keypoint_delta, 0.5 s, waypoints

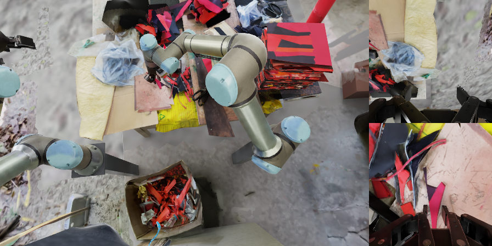R -178 1069 574, -3 100 -8, -72 -7 -69, 30. L -602 629 473, -7 89 45, -99 -2 -13, 87. Camera 1043, -1 96 28, 100 1 0

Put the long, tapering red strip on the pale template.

R500500500478497479522502521 L500500500
